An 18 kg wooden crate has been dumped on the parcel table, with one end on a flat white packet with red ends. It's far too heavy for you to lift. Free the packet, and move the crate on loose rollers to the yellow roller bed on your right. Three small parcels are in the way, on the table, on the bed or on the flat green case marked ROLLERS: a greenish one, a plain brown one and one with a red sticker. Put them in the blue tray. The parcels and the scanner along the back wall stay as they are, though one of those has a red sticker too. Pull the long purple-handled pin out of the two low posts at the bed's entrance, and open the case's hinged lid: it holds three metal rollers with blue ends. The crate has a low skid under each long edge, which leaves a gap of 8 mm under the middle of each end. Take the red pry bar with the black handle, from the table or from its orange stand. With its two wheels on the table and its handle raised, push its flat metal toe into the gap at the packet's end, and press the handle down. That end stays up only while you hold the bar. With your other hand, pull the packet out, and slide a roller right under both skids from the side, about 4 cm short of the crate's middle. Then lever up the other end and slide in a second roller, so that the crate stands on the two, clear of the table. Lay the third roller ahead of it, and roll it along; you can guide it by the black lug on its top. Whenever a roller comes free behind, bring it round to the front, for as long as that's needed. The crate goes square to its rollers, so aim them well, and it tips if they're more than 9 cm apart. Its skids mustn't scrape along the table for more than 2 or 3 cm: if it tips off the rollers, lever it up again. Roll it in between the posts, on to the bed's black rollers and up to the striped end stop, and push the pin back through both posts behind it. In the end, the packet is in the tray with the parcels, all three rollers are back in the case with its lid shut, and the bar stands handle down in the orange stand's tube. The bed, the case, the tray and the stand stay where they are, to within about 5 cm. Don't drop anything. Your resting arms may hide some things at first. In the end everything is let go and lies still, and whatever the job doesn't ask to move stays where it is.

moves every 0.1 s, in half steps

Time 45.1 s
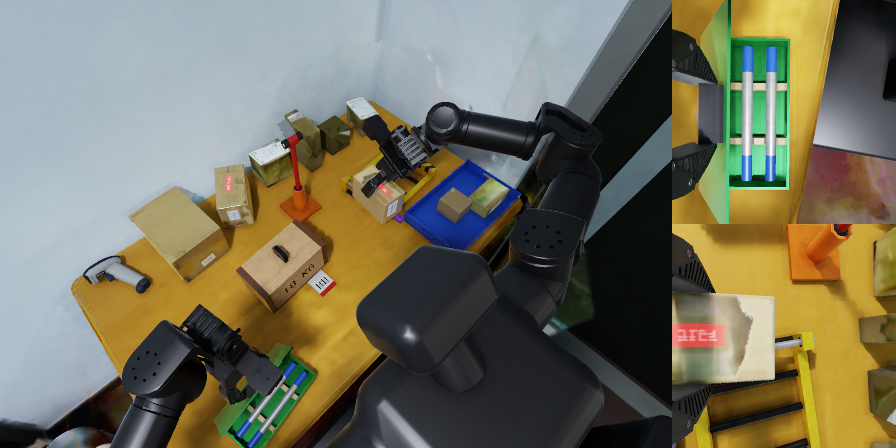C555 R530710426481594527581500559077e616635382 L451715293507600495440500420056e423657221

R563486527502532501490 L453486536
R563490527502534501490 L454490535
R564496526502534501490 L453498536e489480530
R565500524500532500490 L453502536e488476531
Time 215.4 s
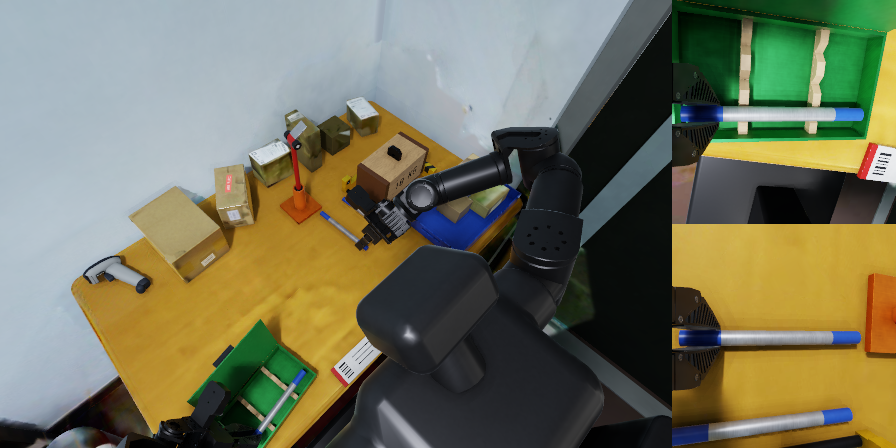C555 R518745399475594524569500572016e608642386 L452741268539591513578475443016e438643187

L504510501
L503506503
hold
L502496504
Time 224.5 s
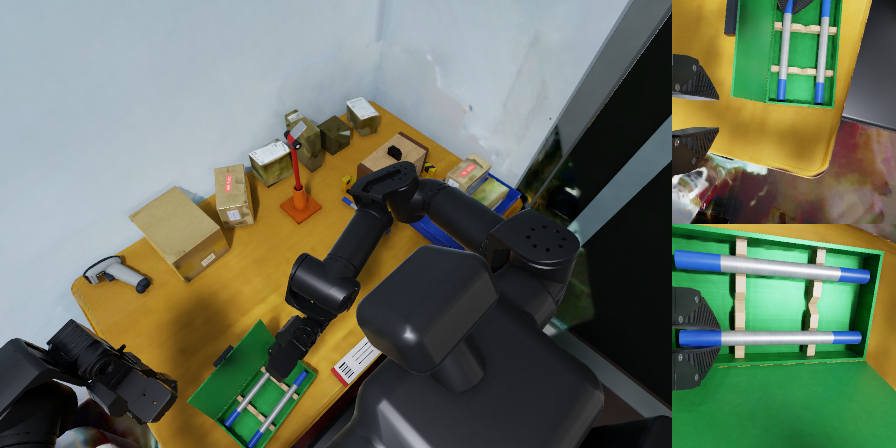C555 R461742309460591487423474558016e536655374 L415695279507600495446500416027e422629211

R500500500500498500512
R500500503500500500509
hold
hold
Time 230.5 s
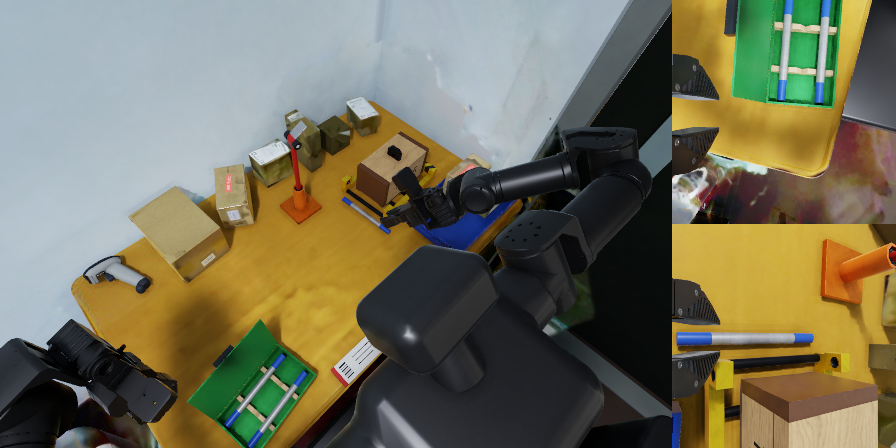C555 R537732414458581540569500572026e632630370 L415695279507600495446500416027e422629211

R503530500
R501540496
R501536496
R501530496
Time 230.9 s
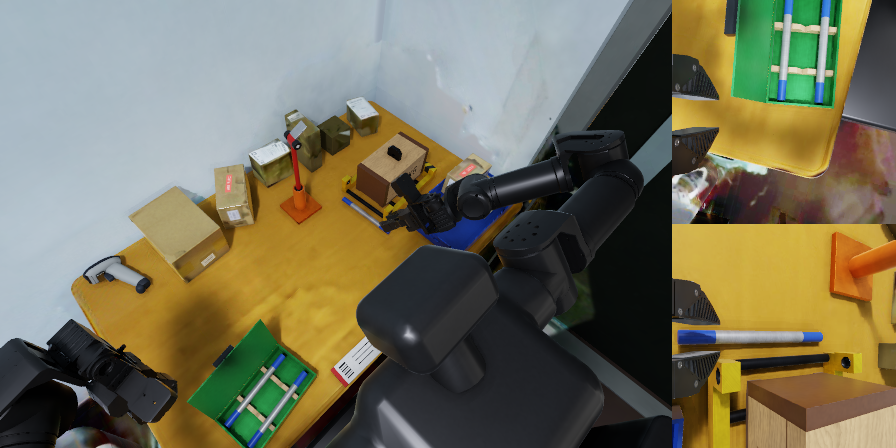C555 R537738414458582540569500572026e631633372 L415695279507600495446500416027e422629211

R503524497
R501520498
R501520498
R500518497
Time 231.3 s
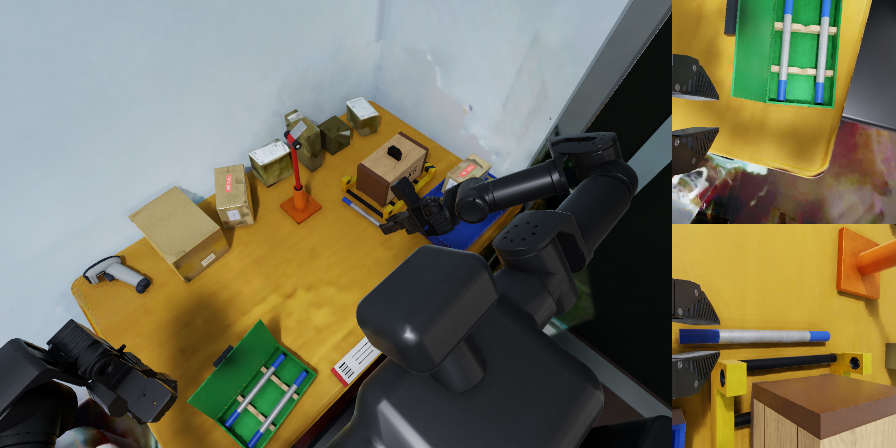C555 R537742414458582540569500572026e630635373 L415695279507600495446500416027e422629211

R501518496
R501516498
R501512498
R500506497498500499474
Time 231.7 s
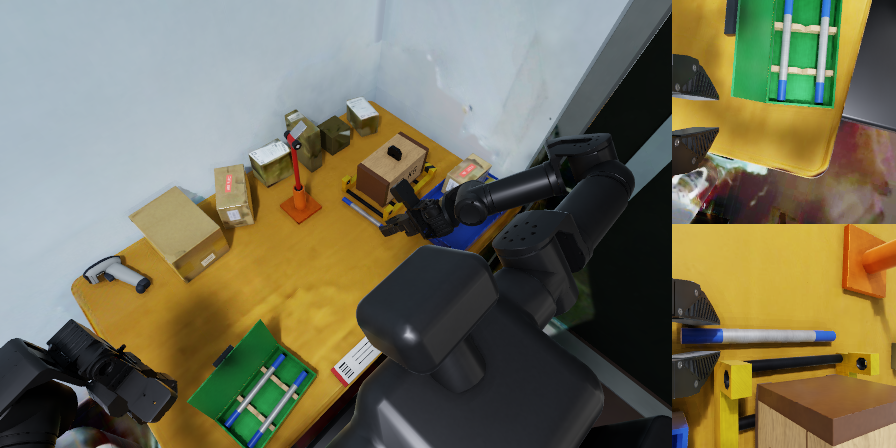C555 R538744414459582540569500572022e629636373 L415695279507600495446500416027e422629211

R500504497500500500474
R500502500500500500483
R500502500500500500485
R497500500500500500485
R498500499500500500485
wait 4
R499484502
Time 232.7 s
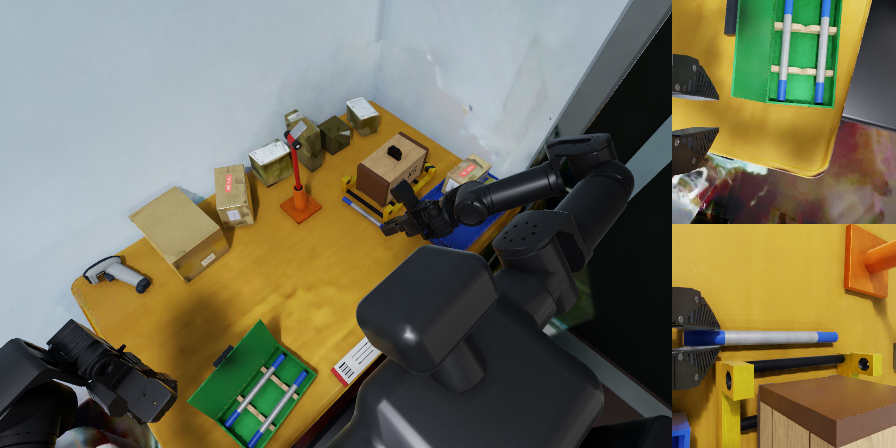C555 R538745414459582539569500572016e629636373 L415695279507600495446500416027e422629211

R499468502
R491448492502494501490
R481434485503490503490
R472452465505482504490
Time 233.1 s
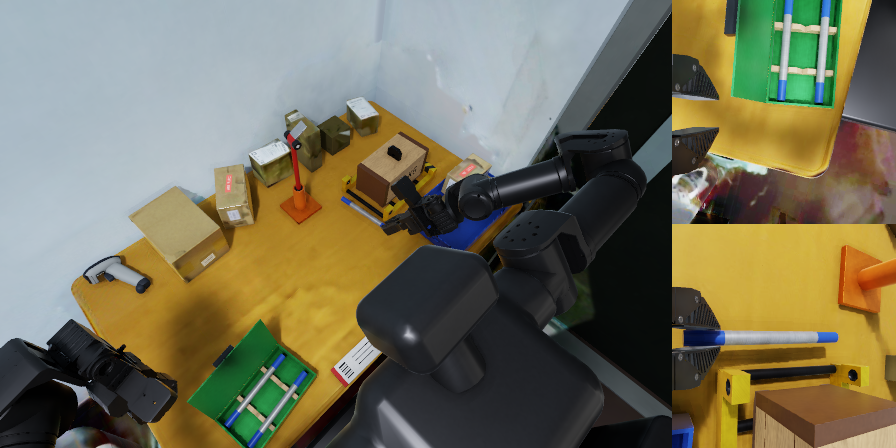C555 R537737409457582537565500576016e632632371 L415695279507600495446500416027e422629211

R466472450505474507490
R466486437502472504490
R475492436502474501490
R471492433502472501490
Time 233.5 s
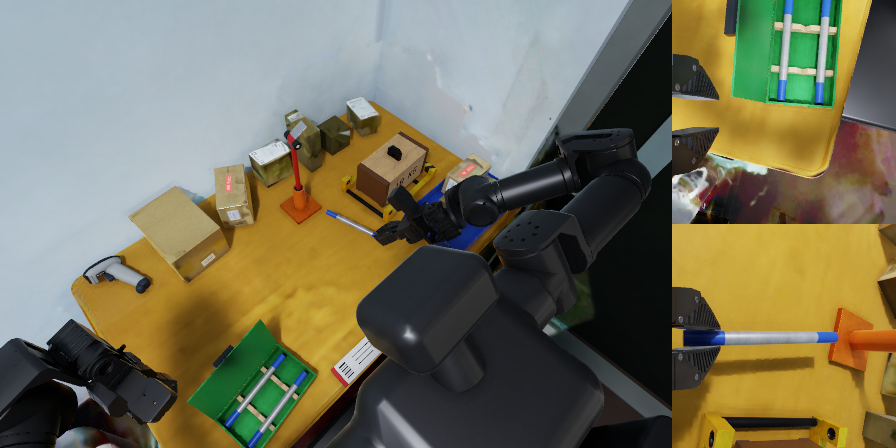C555 R530733397448580529549500587016e632630370 L415695279507600495446500416027e422629211

R473492432502472501490
R471492433500474503490
R471492433500474503490
R470492432500472503490
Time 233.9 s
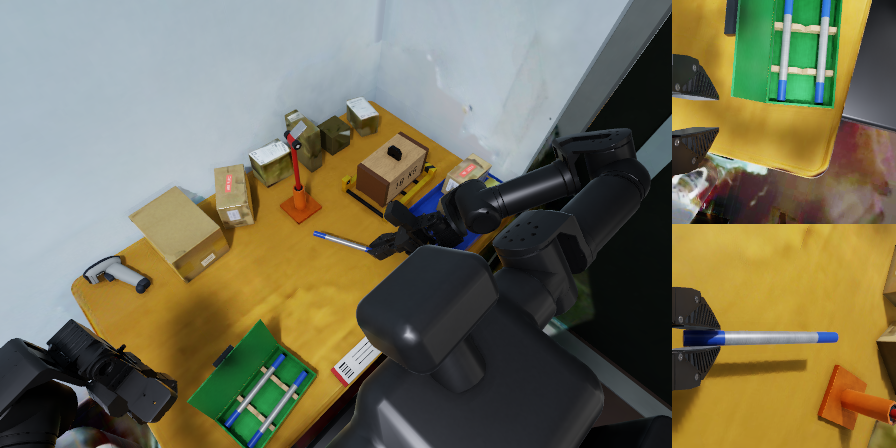C555 R524732384442579519531499595016e632631371 L415695279507600495446500416027e422629211

R468492431502472504490
R470490432503472503490
R470492429502472501490
R466490434500470503490
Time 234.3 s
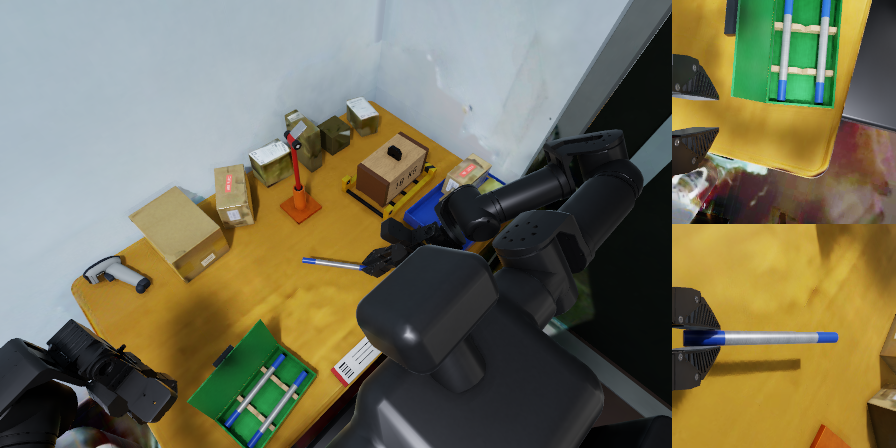C555 R518731369439579507510499599016e630633372 L415695279507600495446500416027e422629211

R464486440502470504490
R464484446504468501490
R463484444504466501490
R459482452504464501490
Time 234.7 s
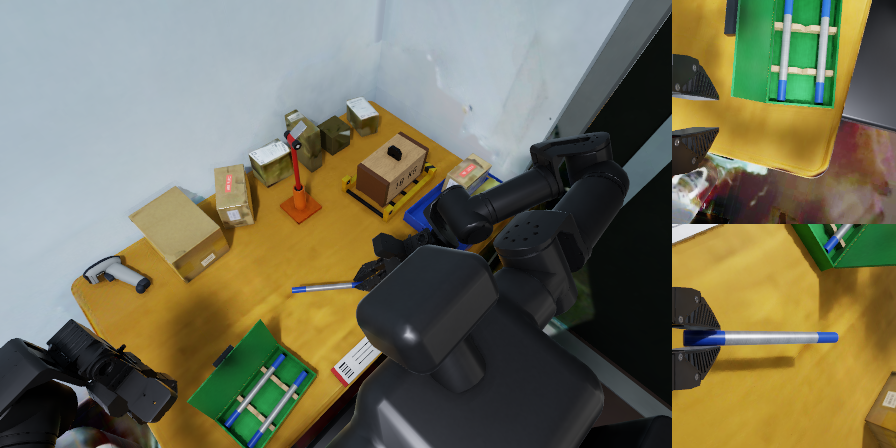C555 R513730356439579493486498599016e626638375 L415695279507600495446500416027e422629211

R462486454504464498490
R459484459507464498490
R460484457507462498490
R458482456507460498490
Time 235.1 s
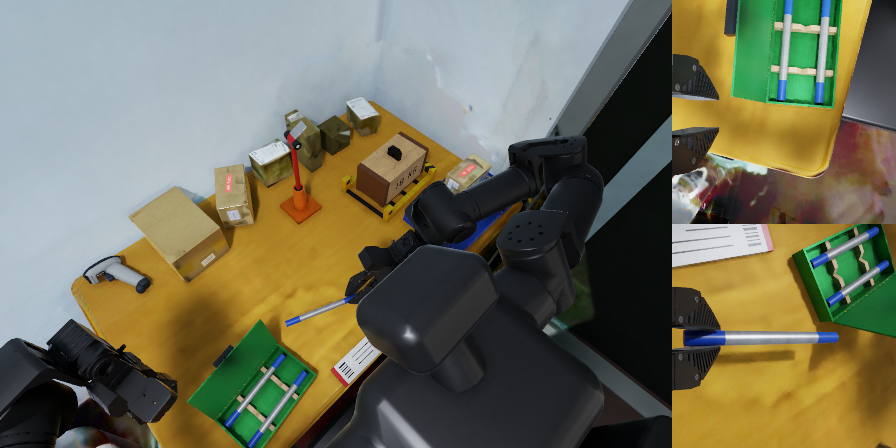C555 R507729346447582479459496591016e617644380 L415695279507600495446500416027e422629211

R460484457507460498490e447548519
R457486458506464499490e442550515
R458490453501470498490
R456494452501474498490
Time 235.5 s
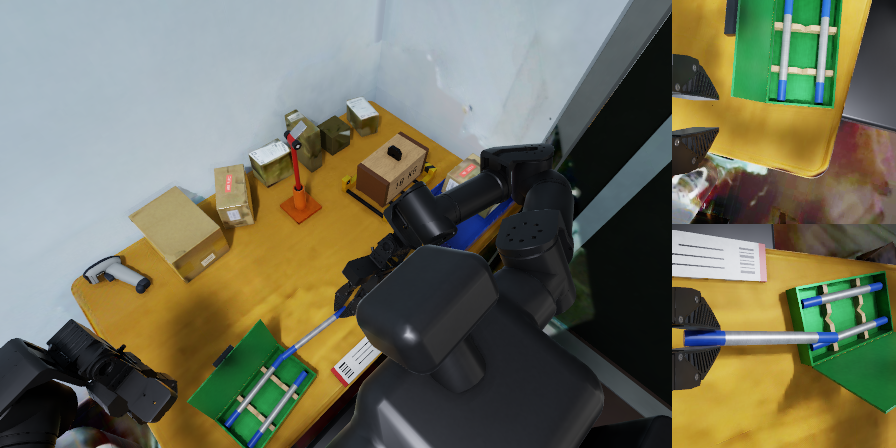C555 R500727336456584469437495578016e604653384 L415695279507600495446500416027e422629211

R451496456503476500490
R453502450498480499490
R449504451497486500490
R448508453497490500490
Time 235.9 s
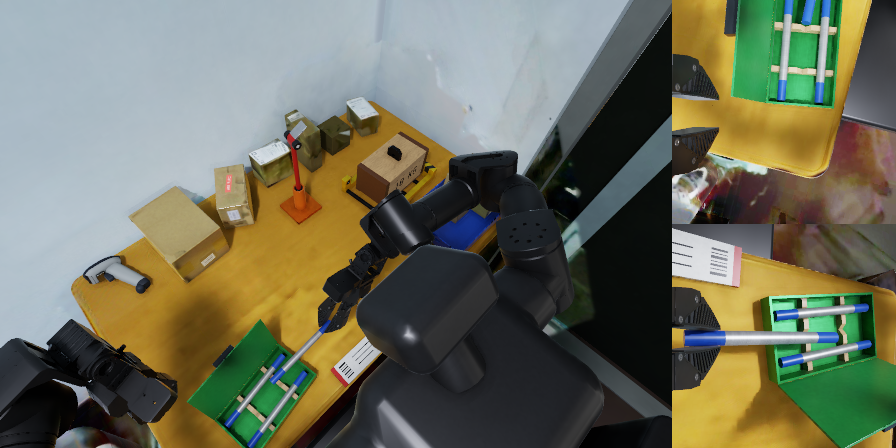C555 R490728326461584463428497569016e589660385 L415695279507600495446500416027e422629211

R448508450497492500490
R446510449497492500490e430542482
R447510447496490499490e432540479
R446506449494492501490
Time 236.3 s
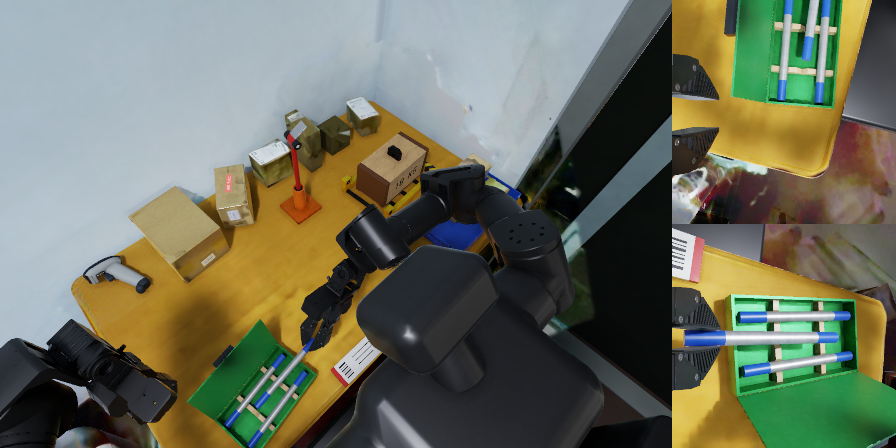C555 R480731316464584459424499565016e574668382 L415695279507600495446500416027e422629211

R444504452496492502490
R451510453497492500490
R457510458497494500490
R470506471
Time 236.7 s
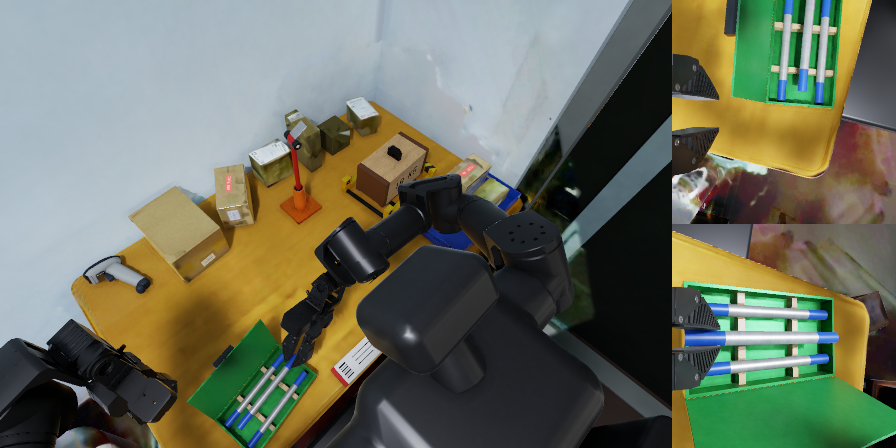C555 R471732307465582455421500561016e563671378 L415695279507600495446500416027e422629211

R480514484497496500490
R485522490
R494520498
R498516496
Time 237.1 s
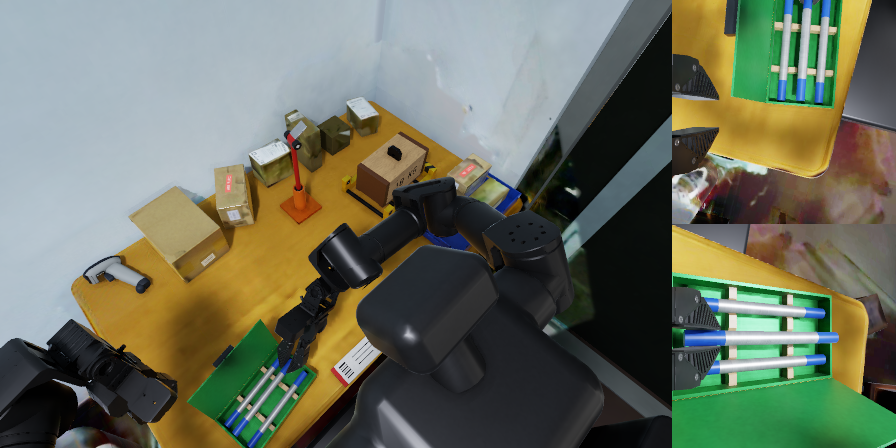C555 R468735305466582454420500560016e560672377 L415695279507600495446500416027e422629211

R500518497
R503518497
R501516498
R500516500
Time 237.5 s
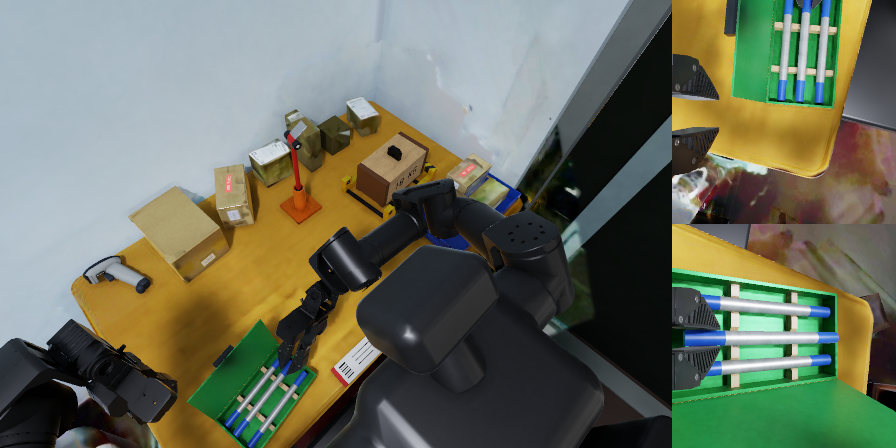C555 R468739305465582454420500560016e561673376 L415695279507600495446500416027e422629211

R503516500
R503514500
R503510500
R502504501
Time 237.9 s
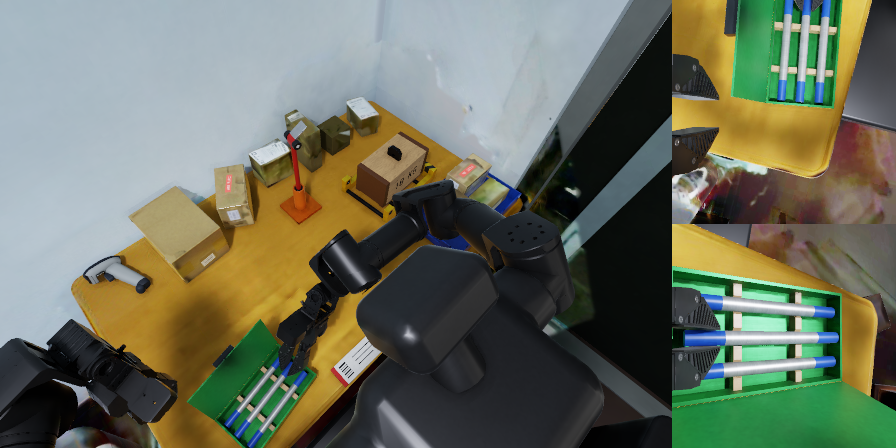C555 R468741305466582454420500560016e561674376 L415695279507600495446500416027e422629211

hold
hold
hold
R499502502500500500514
R499502502500500500512
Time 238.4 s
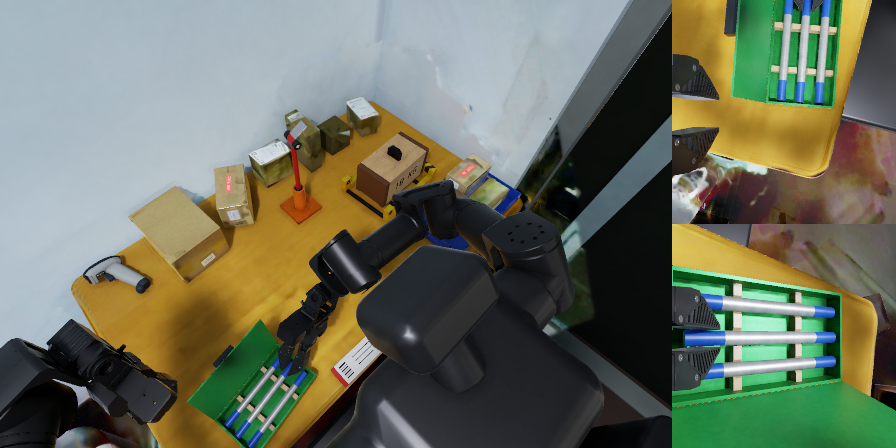C555 R468741305466582454420500560020e561674376 L415695279507600495446500416027e422629211

R500500500501500498509
hold
hold
hold
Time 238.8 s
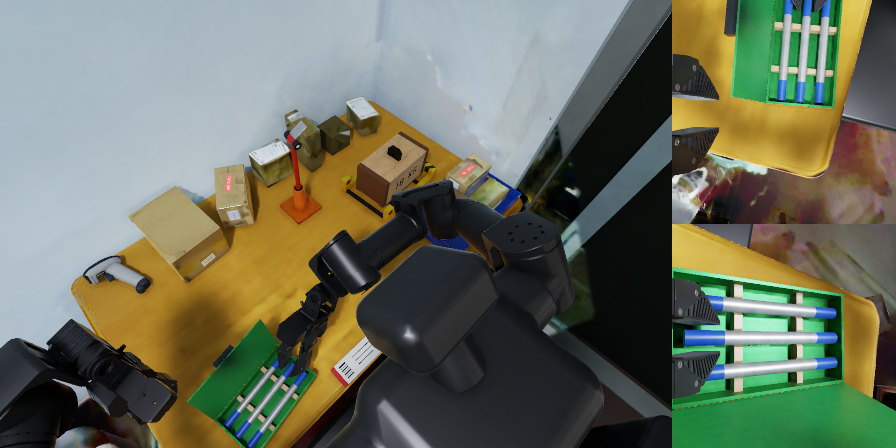C555 R468741305466582454420501560025e561673376 L415695279507600495446500416027e422629211

hold
R499484502
R499470502
R499442504
R503426505
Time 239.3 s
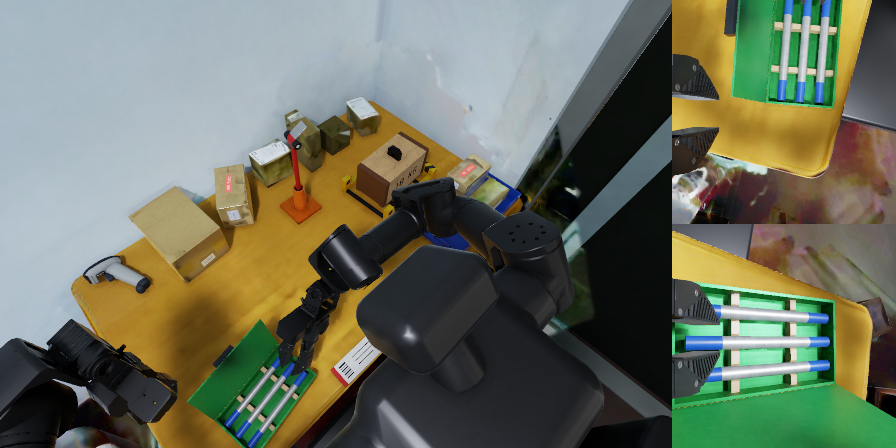C555 R470734304468583454420502560025e561672377 L415695279507600495446500416027e422629211

R526448516503504503540
R550476525506506499540
R565494524505506497540
R562494525505506497531
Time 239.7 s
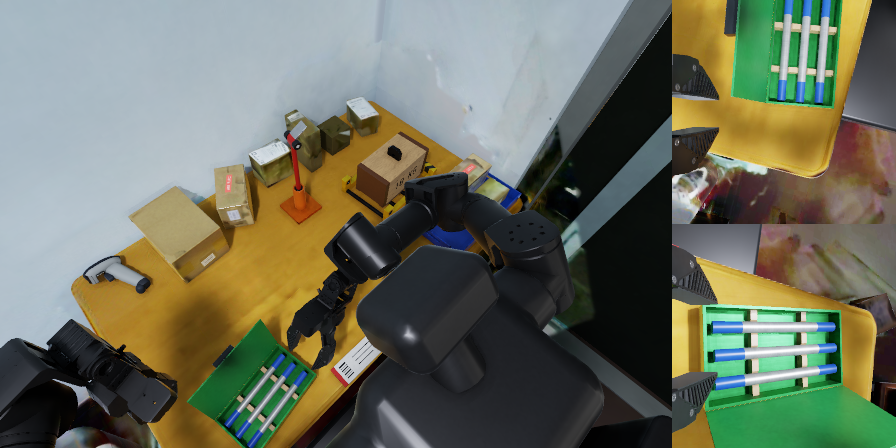C555 R480729309467585459422500562069e567670380 L415695279507600495446500416027e422629211

R565496524504506495520
R564494523505508497510
R565498524505508497500
R565498521504506495500
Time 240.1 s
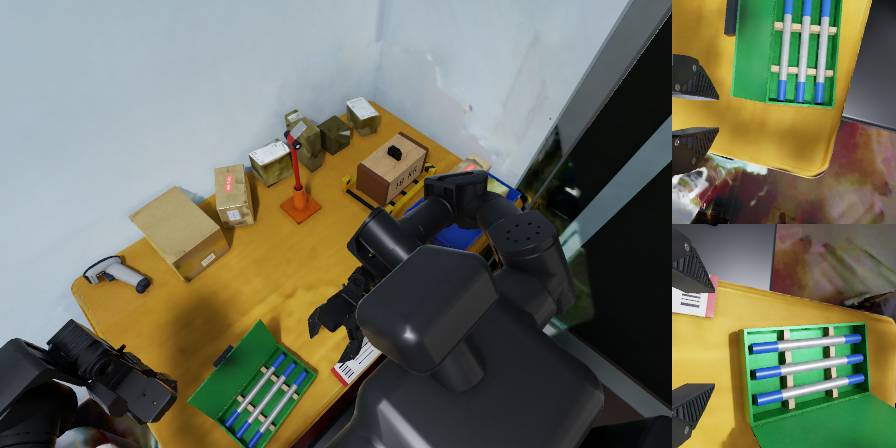C555 R494729314468587463425500566084e578670381 L415695279507600495446500416027e422629211

R566500527504506495500
R564498526505506497500
R565502524505506497500e557466512
R564502523505506497500e558458514
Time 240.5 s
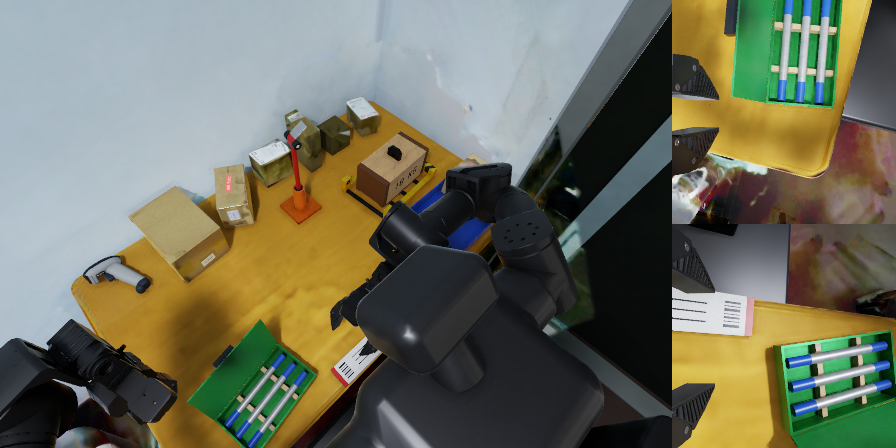C555 R507729318469589468428500569084e590665383 L415695279507600495446500416027e422629211

R568510527507506495500
R562514522505506494500
R544512512502504494500
R536510506501502496500
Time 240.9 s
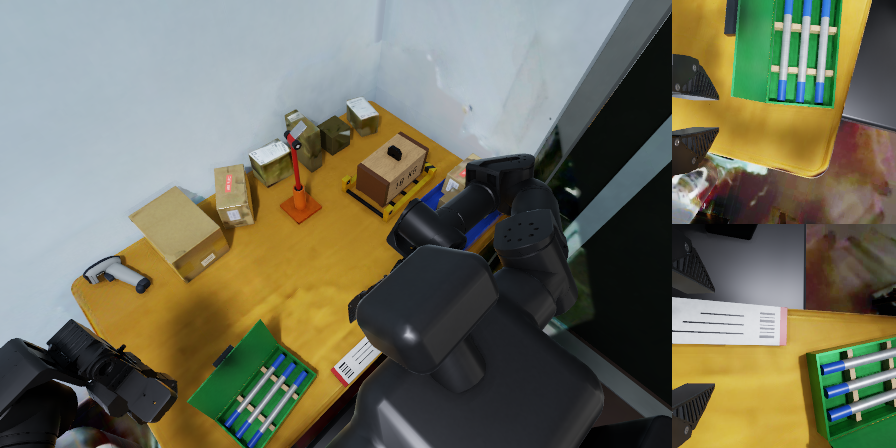C555 R517731323470591472431499572084e600659383 L415695279507600495446500416027e422629211

R535512508503502497500
R538514507e533470501
R532512505500502497500e527470501
R523508506
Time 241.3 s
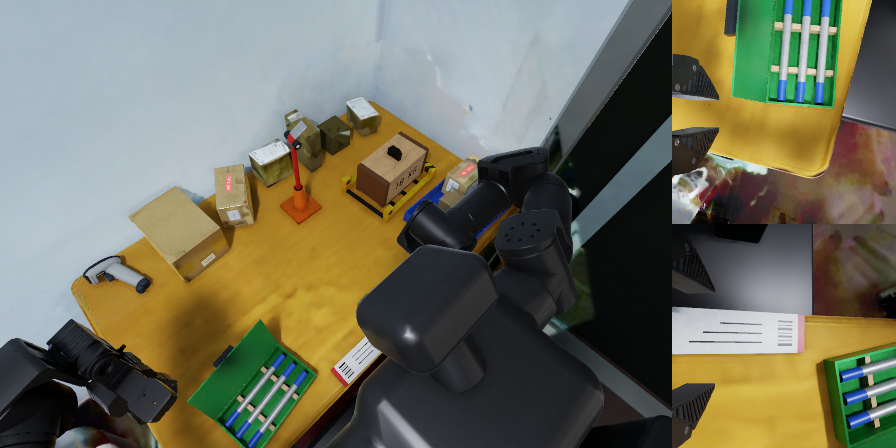C555 R523733324471592473432500573084e606654383 L415695279507600495446500416027e422629211

R515506504501502498500
R516506503
R517506501
R520508501500502497500
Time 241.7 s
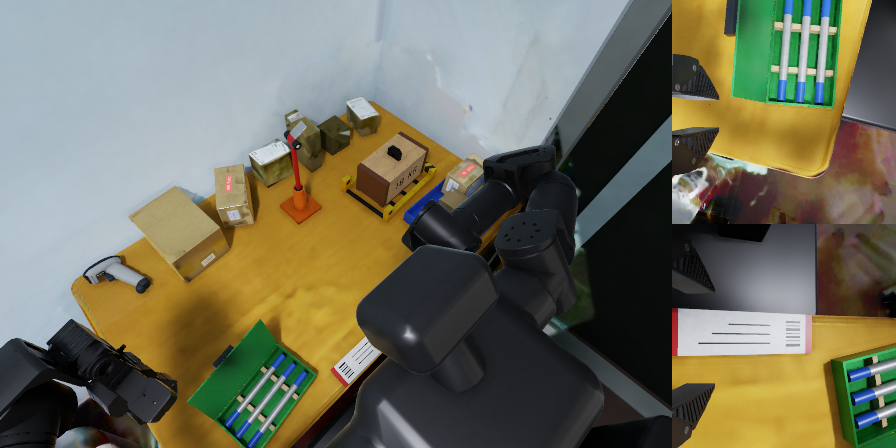C555 R525734326471592474432499574084e609653382 L415695279507600495446500416027e422629211

R519508502
R516506500
R511504499e497494503
R507502495e493498505
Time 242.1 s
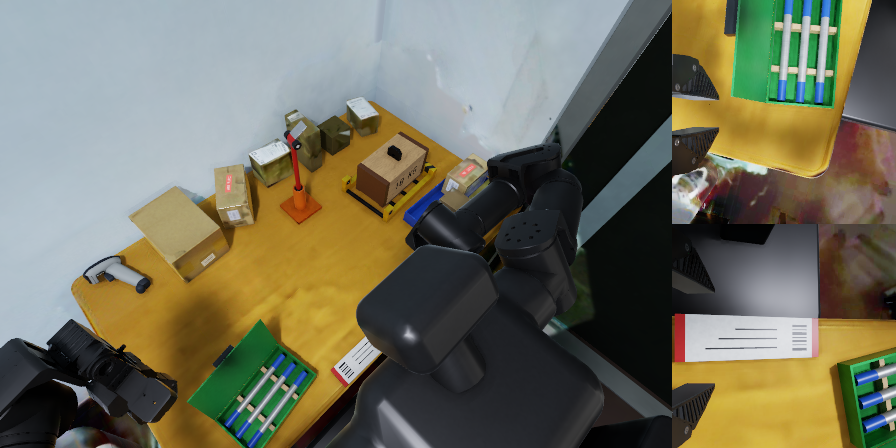C555 R527734326472592474433500574084e611651382 L415695279507600495446500416027e422629211

Re492502504
hold
hold
R503514500
R503526500
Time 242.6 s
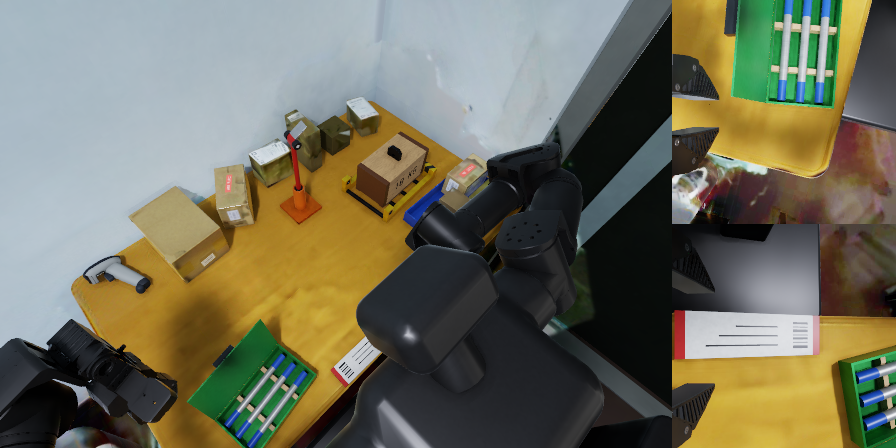C555 R527736327471592475433499574084e611651382 L415695279507600495446500416027e422629211

R505534497e494516498
R505534494e494516498
R505528494
R507524495
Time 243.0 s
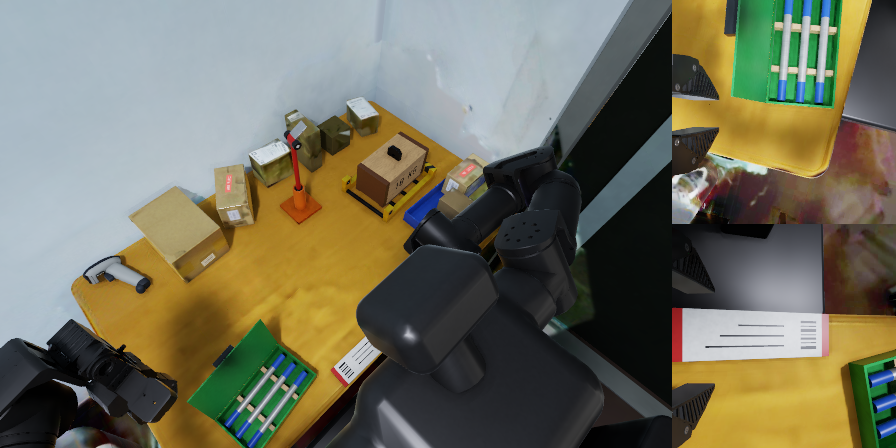C555 R527742326471592475433499574084e611653381 L415695279507600495446500416027e422629211

R505520497
R507518495
R504516495
R504516495
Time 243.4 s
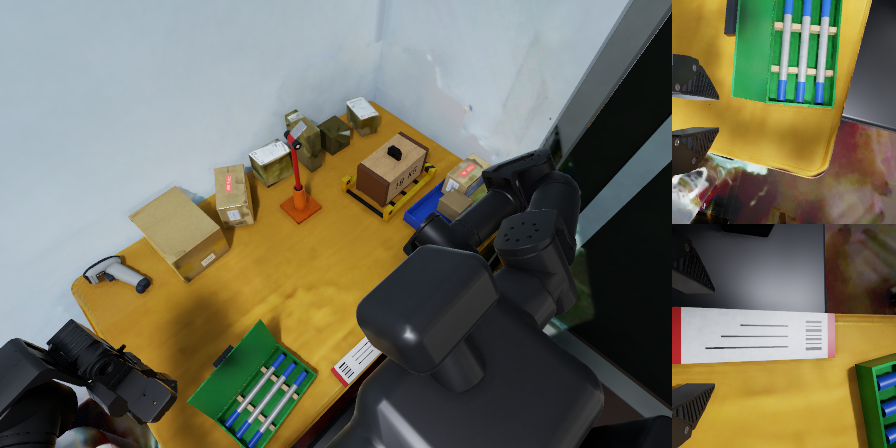C555 R527745326471592475433499574084e611654381 L415695279507600495446500416027e422629211

R504516495
R504512495
R504506495500500497460
R503502497501500498460
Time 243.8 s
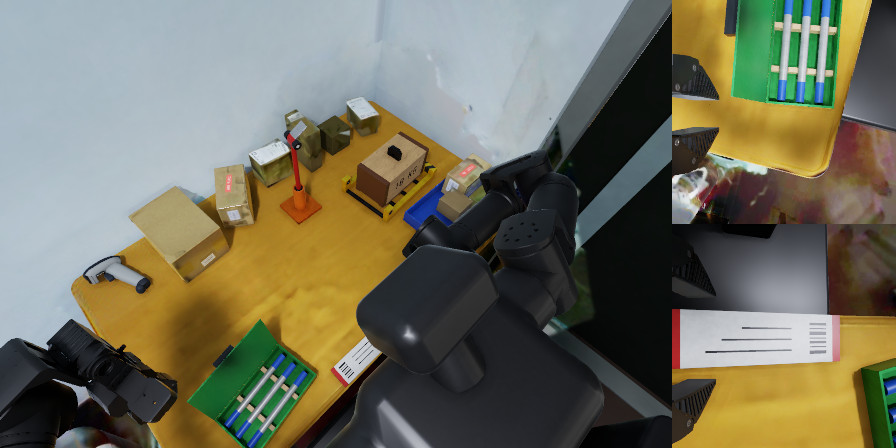C555 R528747326473593475433500574067e610655381 L415695279507600495446500416027e422629211

R498500499500500500460
R497498500500500500460
R497498500500500500460
R497498500500500500460
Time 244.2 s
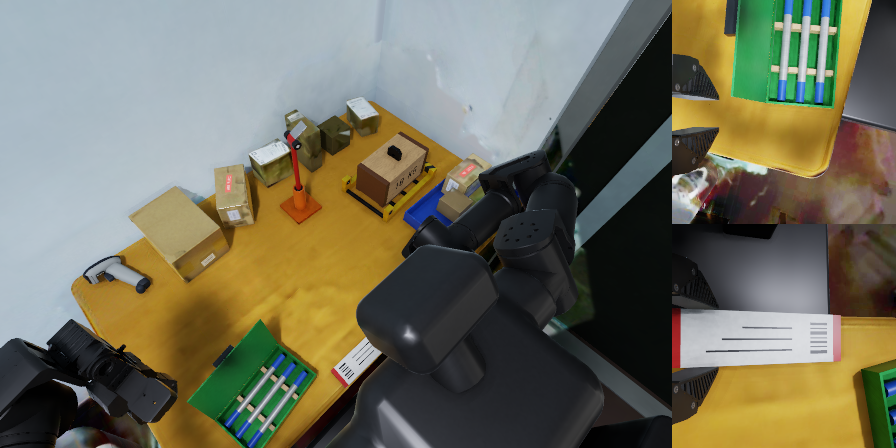C555 R528747325473593475433501574056e610656381 L415695279507600495446500416027e422629211

R499498502500500500460
hold
R497498503
R497498503
R497498503
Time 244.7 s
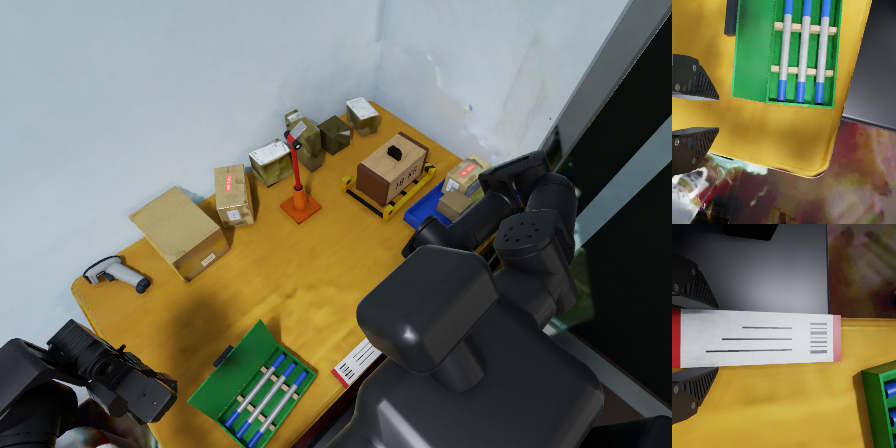C555 R528747325473593474433501574056e610656381 L415695279507600495446500416027e422629211

R497498503
hold
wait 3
R500486500
R500470500
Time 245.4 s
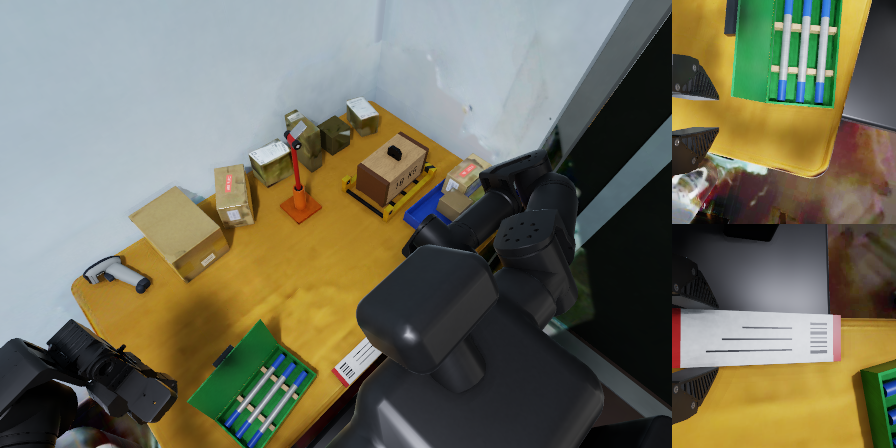C555 R528745325474593474433501574056e610654381 L415695279507600495446500416027e422629211

R498446506499502502490
R501430511
R516450534493510497490
R531476551483518492490
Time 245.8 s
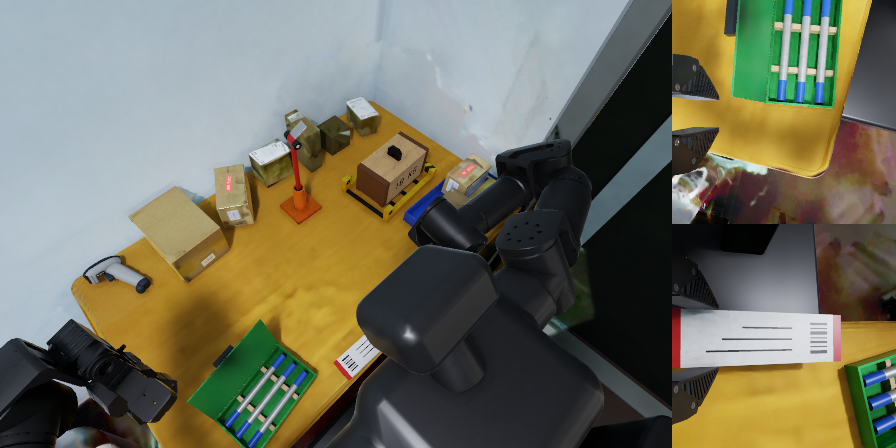C555 R531734328475592469436508577056e616646380 L415695279507600495446500416027e422629211

R543490565482522488490
R545492565483522486490
R544492564486524489490
R542492559488524490490
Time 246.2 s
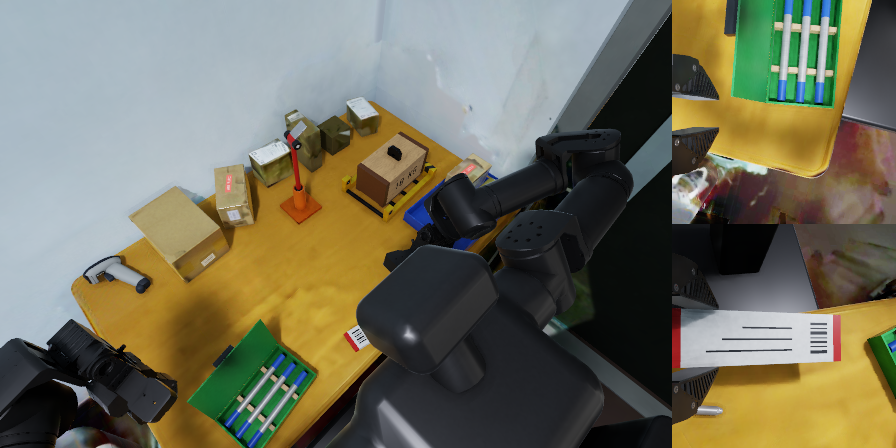C555 R540732339477589461450524583056e629633374 L415695279507600495446500416027e422629211

R545496559492526491490
R544496561497530495490
R547498556501532496490
R553502553504534495490
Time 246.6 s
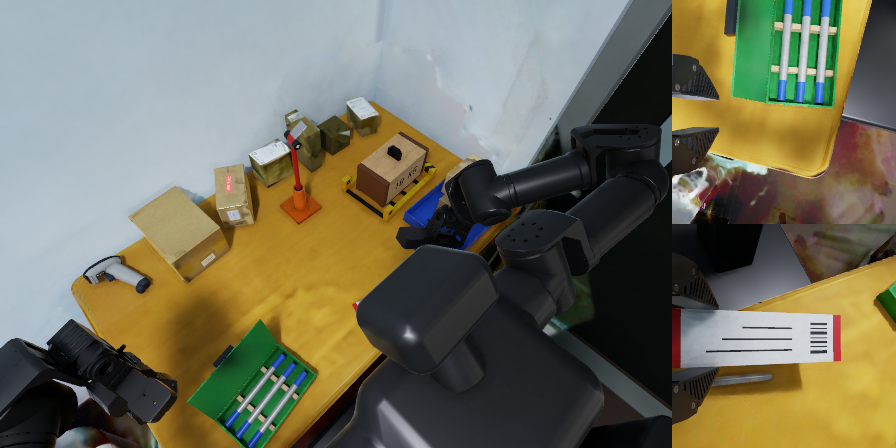C555 R548730352472590466469526592056e636623365 L415695279507600495446500416027e422629211

R552504550508534496490
R554504551513536497490e522440454
R551504549511536499490e518442455
R555504547510534498490
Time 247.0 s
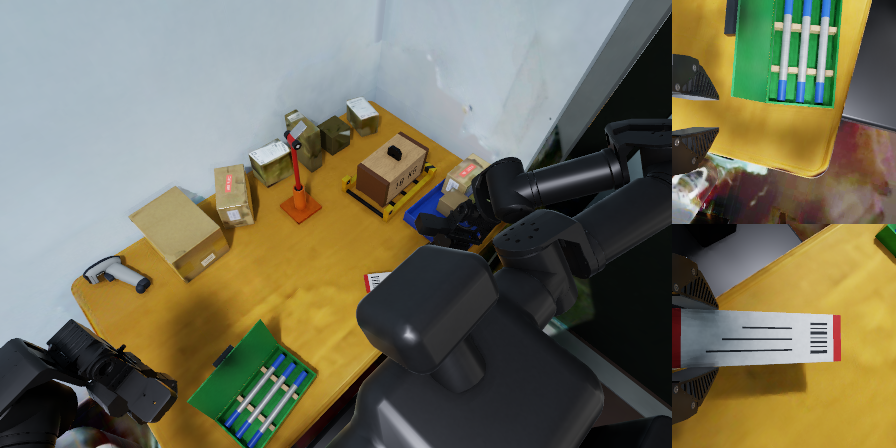C555 R558730364465592482494517598056e641613356 L415695279507600495446500416027e422629211

R555504550510536498490
R555504550510536498490
R552504550510536498490
R552504550511536499490
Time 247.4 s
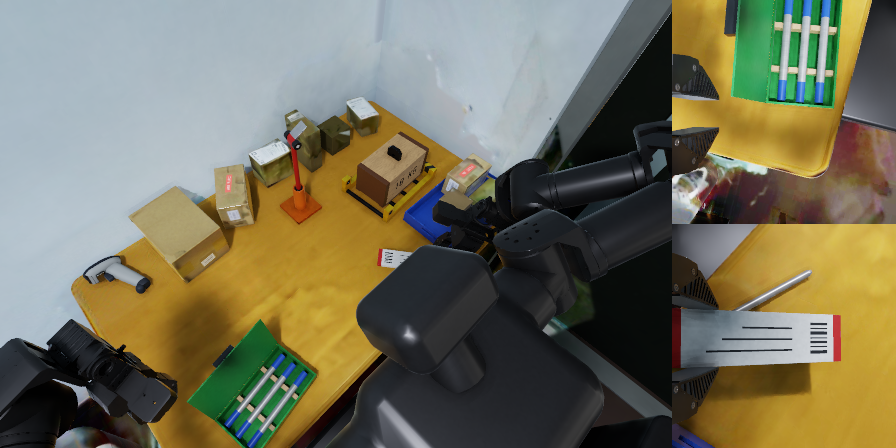C555 R568730375463593499519508598056e644607347 L415695279507600495446500416027e422629211

R551504551511536499490
R552504550508536499490
R550502550507534498490
R551502551504534498490e501490486
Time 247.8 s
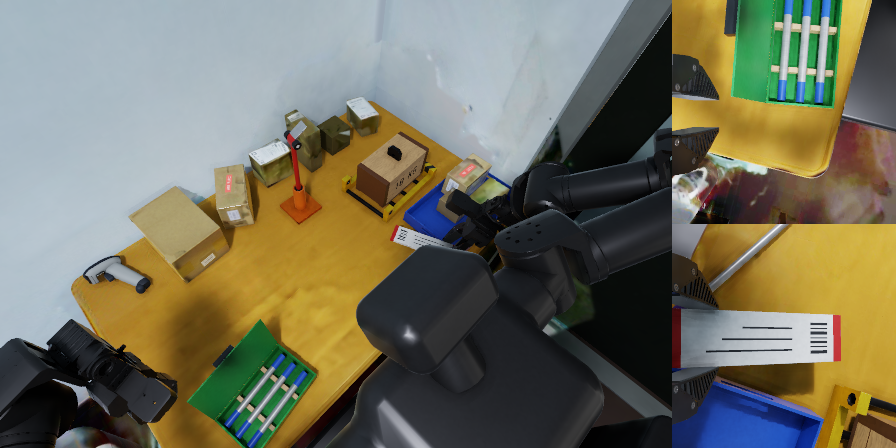C555 R577730386465593515543502590056e646605342 L415695279507600495446500416027e422629211

R550500550503532500490e499492492
R555502550501532498490
R555502550500532497490
R553498553501530498490
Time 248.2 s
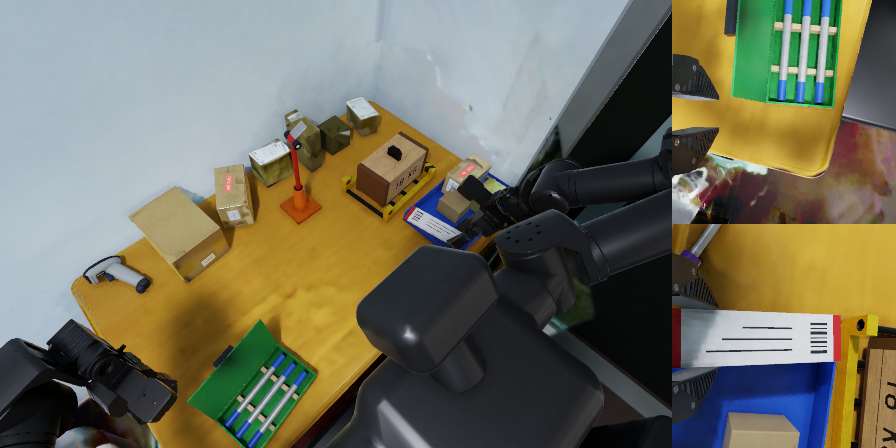C555 R587730397470593523562501578056e646605341 L415695279507600495446500416027e422629211

R547504550500528500490
R542510547500526500490
R526532526500516500490
R512544510500506500490
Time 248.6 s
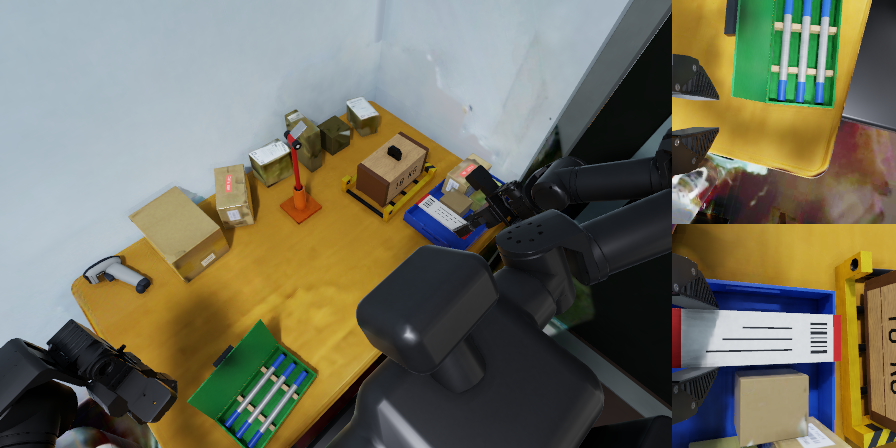C555 R593733405474592528573500568056e646607342 L415695279507600495446500416027e422629211

R507542498
R507534498
R504532495
R504528495
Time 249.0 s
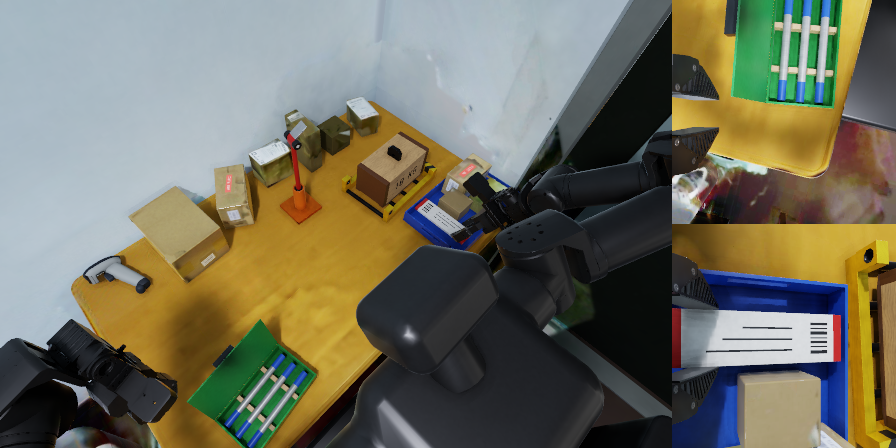C555 R593739405474592528573500568056e646611346 L415695279507600495446500416027e422629211

R504524495
R505520497
R504520495
R504520495
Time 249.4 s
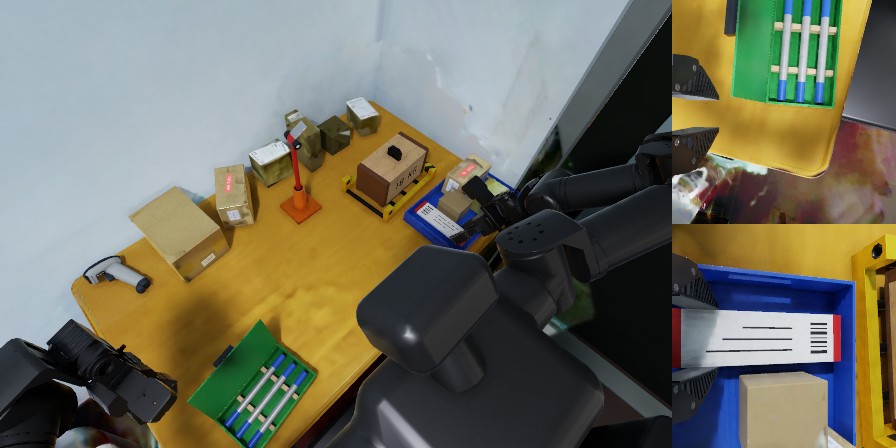C555 R594742405474592528573500568056e646613348 L415695279507600495446500416027e422629211

R504520495
R504514495
R505508497
R504504498
